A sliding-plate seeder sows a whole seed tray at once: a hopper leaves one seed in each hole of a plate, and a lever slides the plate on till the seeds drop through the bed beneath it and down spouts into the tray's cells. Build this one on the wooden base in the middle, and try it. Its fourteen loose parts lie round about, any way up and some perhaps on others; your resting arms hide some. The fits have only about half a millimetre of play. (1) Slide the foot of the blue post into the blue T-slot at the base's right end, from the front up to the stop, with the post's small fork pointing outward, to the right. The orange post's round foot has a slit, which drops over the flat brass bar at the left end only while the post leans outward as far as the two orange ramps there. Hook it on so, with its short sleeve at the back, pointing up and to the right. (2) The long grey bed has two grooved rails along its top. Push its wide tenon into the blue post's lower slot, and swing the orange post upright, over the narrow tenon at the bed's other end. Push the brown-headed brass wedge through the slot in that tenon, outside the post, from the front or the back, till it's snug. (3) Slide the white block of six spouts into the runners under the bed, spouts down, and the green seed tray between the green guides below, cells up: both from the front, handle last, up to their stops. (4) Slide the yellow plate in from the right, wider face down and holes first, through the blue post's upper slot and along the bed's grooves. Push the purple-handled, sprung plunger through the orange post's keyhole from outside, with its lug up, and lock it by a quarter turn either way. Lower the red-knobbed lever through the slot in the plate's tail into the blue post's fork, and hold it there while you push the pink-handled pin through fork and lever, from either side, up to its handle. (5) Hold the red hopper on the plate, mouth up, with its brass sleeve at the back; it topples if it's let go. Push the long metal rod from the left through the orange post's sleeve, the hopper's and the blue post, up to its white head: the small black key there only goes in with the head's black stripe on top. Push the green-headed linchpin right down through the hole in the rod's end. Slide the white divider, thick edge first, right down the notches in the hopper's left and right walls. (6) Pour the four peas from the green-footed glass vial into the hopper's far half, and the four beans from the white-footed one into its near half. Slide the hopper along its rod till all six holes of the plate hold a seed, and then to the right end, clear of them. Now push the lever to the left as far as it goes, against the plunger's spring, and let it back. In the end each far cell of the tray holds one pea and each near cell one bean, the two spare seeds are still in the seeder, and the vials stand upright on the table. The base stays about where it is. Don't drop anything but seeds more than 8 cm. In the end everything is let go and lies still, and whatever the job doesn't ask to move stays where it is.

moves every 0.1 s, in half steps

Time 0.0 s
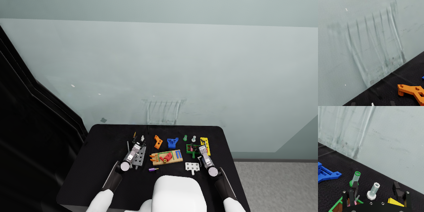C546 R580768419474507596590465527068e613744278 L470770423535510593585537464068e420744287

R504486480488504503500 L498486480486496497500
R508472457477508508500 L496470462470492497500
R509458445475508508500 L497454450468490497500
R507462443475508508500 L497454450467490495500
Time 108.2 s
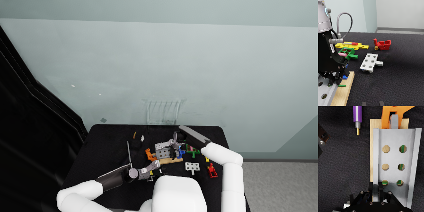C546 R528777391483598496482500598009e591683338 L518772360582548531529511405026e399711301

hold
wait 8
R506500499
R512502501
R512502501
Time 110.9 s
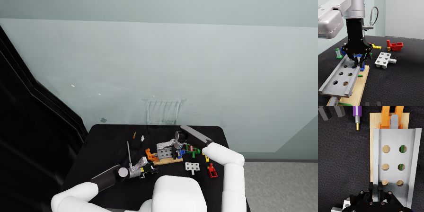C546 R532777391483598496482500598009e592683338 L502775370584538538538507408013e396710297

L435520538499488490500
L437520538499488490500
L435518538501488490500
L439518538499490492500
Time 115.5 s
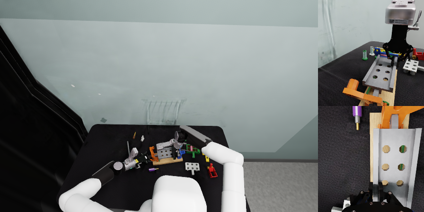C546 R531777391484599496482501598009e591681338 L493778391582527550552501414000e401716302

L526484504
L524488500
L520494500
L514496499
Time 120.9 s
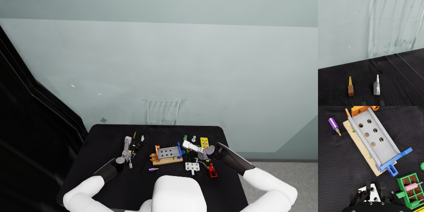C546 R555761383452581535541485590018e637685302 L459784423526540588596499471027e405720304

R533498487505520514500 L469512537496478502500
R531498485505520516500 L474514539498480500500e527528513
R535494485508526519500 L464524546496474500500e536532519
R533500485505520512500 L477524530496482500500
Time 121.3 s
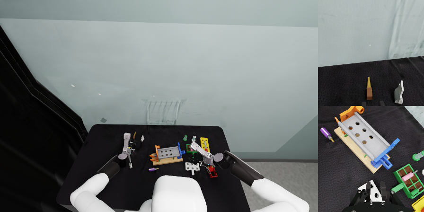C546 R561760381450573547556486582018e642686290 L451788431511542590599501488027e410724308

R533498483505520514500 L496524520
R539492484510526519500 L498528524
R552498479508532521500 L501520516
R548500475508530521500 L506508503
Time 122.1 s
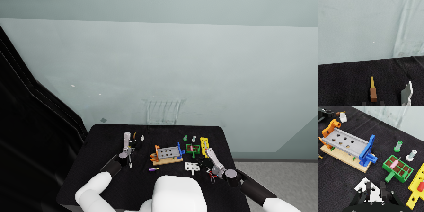C546 R574757377453554569580495559018e645685271 L450792435510543590599500489027e414726310

R521502490503512508500 L506500499
R515502491503510506500
R515502493503510506500
R517502490501510508500
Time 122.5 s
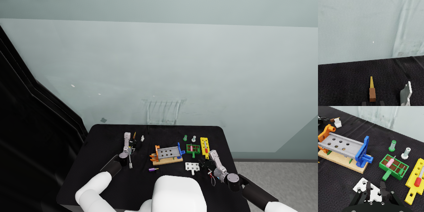C546 R577757375455550574585497553018e645684267 L450792435510543590599500489027e414727310

R517502492501510508500
R517500492503510506500
R513502493502508504500
R507504493
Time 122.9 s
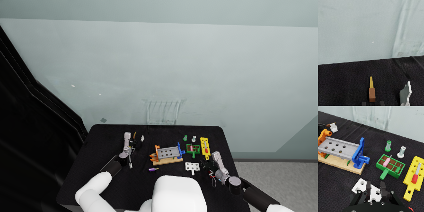C546 R579756374457547577588500548018e645684265 L451792435510543590599500489027e414727311

R504504496
hold
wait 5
L501508514
L502512526500498498500
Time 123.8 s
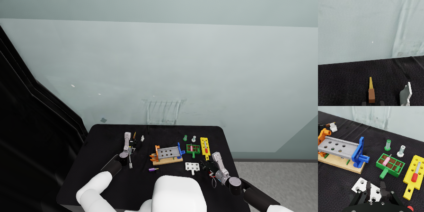C546 R580757374458547577588500548018e645684265 L451793436510543590599500489027e415727311

L501512528
L500508522
L498508518
L500506516
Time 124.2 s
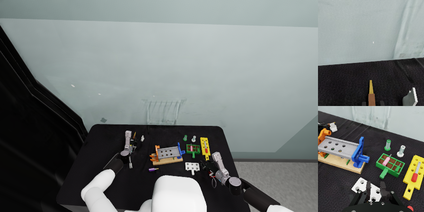C546 R580757374458547577588500548018e645684265 L452794441510543590599499489027e420729315

L500506516
L499506514
L497508514
L497506512
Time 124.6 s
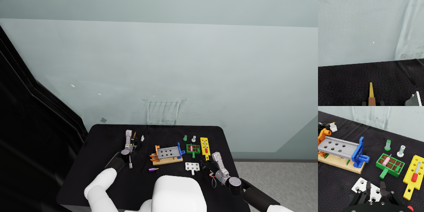C546 R580757374458547577588500548018e645684265 L452796443510542590599499489027e422729316

L499502506500500500473
L498500502500500500473
L496500500500500502484
L496502500500500502487
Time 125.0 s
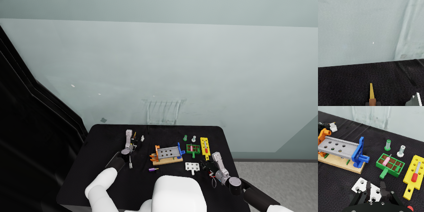C546 R580757374458547577588500548018e645684265 L452796444510542590599499489014e423729317

L496502500500498500487
L496500500500498500487
hold
hold
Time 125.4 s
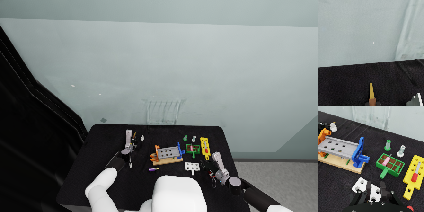C546 R580757374458547577588500548018e645684265 L452796444510542590599499489014e423729317

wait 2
L500476498
L502452496
L514426477
L528412457504496500490
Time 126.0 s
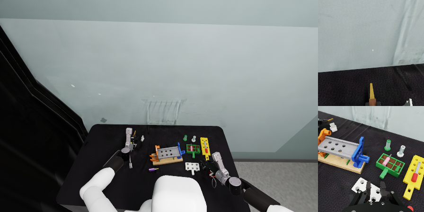C546 R580757374458547577588500548018e645684265 L453785441508542590600500491014e417726314

L544420438504496500490
L553434427502496500490
L550456429502496500490
L546472435
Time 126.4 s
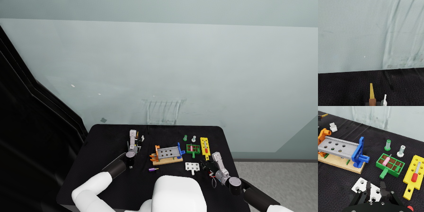C546 R580757374458547577588500548018e645684265 L462773428504540591600500495014e410724309

L542484438502498500490
L542490438502496500490e498516478
L546500435
L546504437502498500490
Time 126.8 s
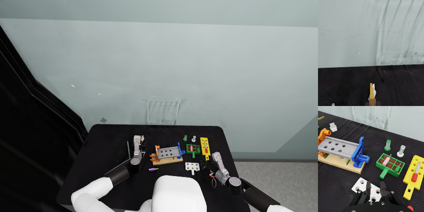C546 R580757374458547577588500548018e645684265 L470771416501539592600501498014e409726305

L546502437502496500490
L550506433
L550504435502498498490
L548504435
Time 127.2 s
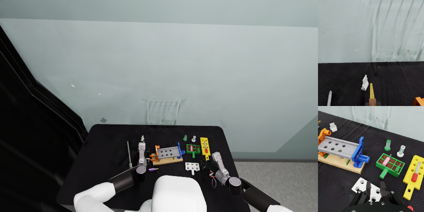C546 R580757374458547577588500548018e645684265 L478771404498537593600501502014e411730303

L550506435500498498490
L548504437500496500490e526540479
L550506435e532546473
L548510433500498498490
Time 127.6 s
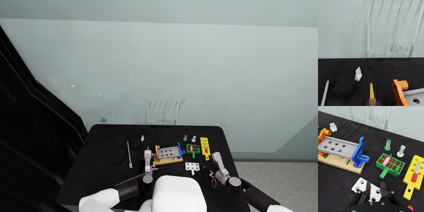C546 R580757374458547577588500548018e645684265 L486771392495536593600502504014e416737299

L544508436502496498490
L548514435
L550518435500498498490e545552450
L546518437500496498490e550556437
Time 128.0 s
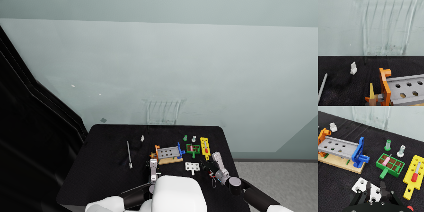C546 R580757374458547577588500548018e645684265 L495772380493533594600502507014e423744294

L526520455496496498490
L521520468
L521516472500498500490e532526455
L527522467e537530444
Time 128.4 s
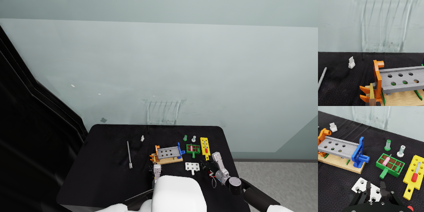C546 R580757374458547577588500548018e645684265 L500774373492533594600502508014e429750286

L519524470498496498490
L510514483
L509514493e521512466
L508516499e522514458
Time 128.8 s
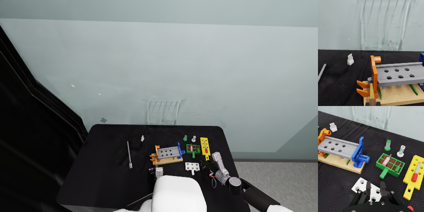C546 R580757374458547577588500548018e645684265 L502777371491533594600501509014e434753280

L506524497
L504518502
L504510502e519508466
L502508504e524510458
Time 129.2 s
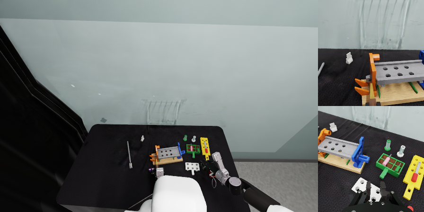C546 R580757374458547577588500548018e645684265 L503779372491533594600501509014e437755275

L500518502
L500514504
L502506502e514504481
Le512504481
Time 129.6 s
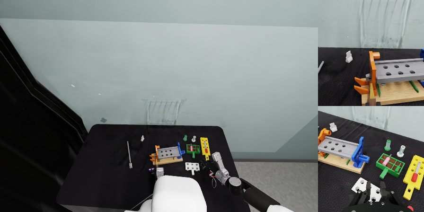C546 R580757374458547577588500548018e645684265 L503781372490533594600501510014e440756271

L500504498
hold
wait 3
L501500508
L498500516
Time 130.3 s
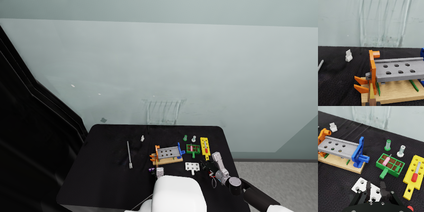C546 R580757374458547577588500548018e645684265 L503781373491534594600501510014e441756270

L495498515e517504484
L495498513e520504478
L495502511
L494502517
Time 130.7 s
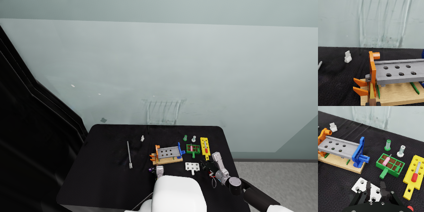C546 R580757374458547577588500548018e645684265 L503781375491534594600501509013e443757268

L493500513
L493498515e515502489
L494498517e517504486
L493500511
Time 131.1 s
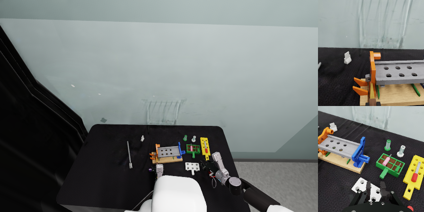C546 R580757374458547577588500548018e645684265 L503781377491534594600501509013e445757267

L492500505
L492500503
L494500503
L494498503
L494498503
L494500503
L494500503
L494498503
L494498503
L496498502
L496500502
L496498502
L498500502
L502500500
hold
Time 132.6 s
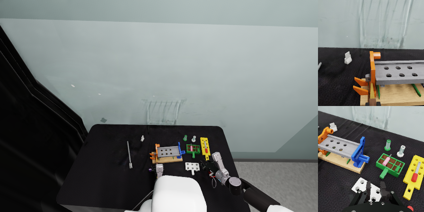C546 R580757374458547577588500548018e645684265 L503781377491534594600501510014e445757266

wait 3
L497500494
L497498488500502500490
L489498491498506500490
L485500495498510500490
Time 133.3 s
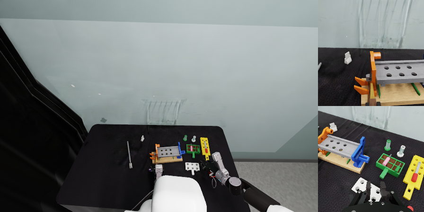C546 R580757374458547577588500548018e645684265 L502781377493534594600501507014e443756266

L486500499498506500490
L492502505e499498494
L499502510e508502497
L501504510
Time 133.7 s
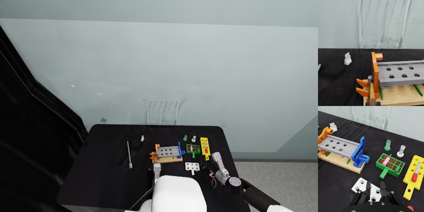C546 R580757374458547577588500548018e645684265 L500781378494535594600501506014e442756265

L503504512
L505502514
L503500508
hold
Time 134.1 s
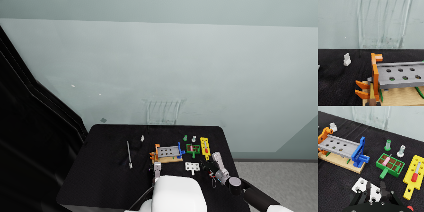C546 R580757374458547577588500548018e645684265 L500781380494535594600501506014e443756267

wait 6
L500502504
L501502510502500500490
L499502514
L499500512
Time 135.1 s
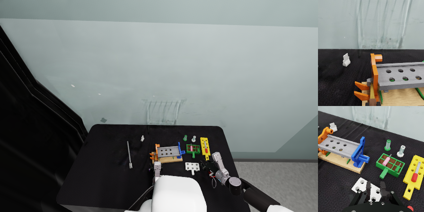C546 R580757374458547577588500548018e645684265 L501781381495534594600501505014e443756267

L499498508
hold
hold
hold
L501500510
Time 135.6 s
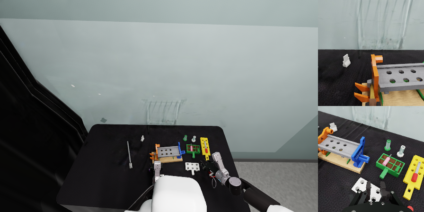C546 R580757374458547577588500548018e645684265 L500781382494534594600501506014e443757268

L500500518
L499500514
L499500512
L499500512
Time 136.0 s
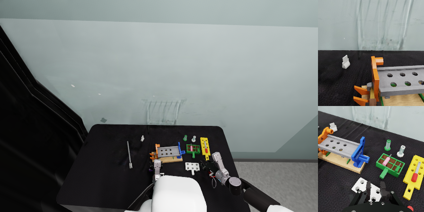C546 R580757374458547577588500548018e645684265 L500781385494534594600501506014e444757270

L498500516
L499500510
L499500510
L501500512
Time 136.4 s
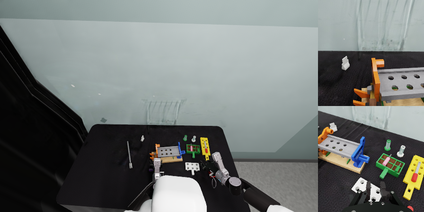C546 R580757374458547577588500548018e645684265 L500781387494534594600501506014e444757271

L501500508
L500500504
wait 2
L500500502500500500514
L500500502500500500510
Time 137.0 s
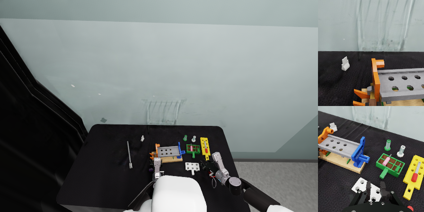C546 R580757374458547577588500548018e645684265 L500781388494534594600501506018e445757272

L500500502500500500508
hold
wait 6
R493516491496510500500 L500492478
R486534479492520499500 L500484458
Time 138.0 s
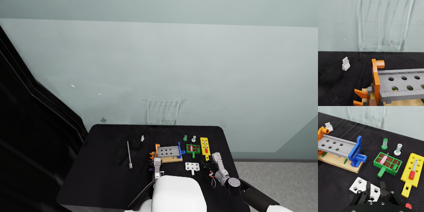C546 R581759374463549579591500542018e645684266 L500780386494534594600501506023e443757270

R471550465488524499505 L482472454496510500500
R466554463488526499505 L460464460490520503500
R471540471490516501500 L460468478494514503500
R471540471490516501500 L455468492494518503500
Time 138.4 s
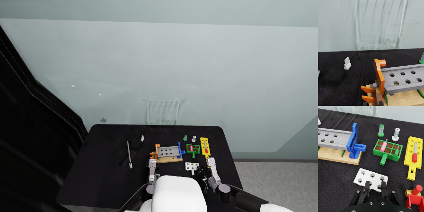C546 R577767368478554581597501526022e645688274 L495774380504539592600501495023e432752266

R477546472490526499500 L448468499488528503500
R469538471490516501500 L448466505495520507500
R469540471490516501505 L448466505493520507500
R477548472490526499505 L444470503486528503500
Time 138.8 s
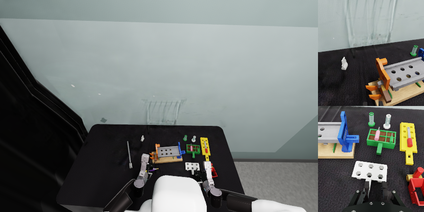C546 R575775363493559580600501508025e643694284 L487770379520548586597501477023e417744267

R469540475492516501500 L447466509494520505500
R474542478492512499500 L446468507495520507500
R484550481492516499500 L448472503488526505500
R479542486494512501500e477550528 L447470509495518509500
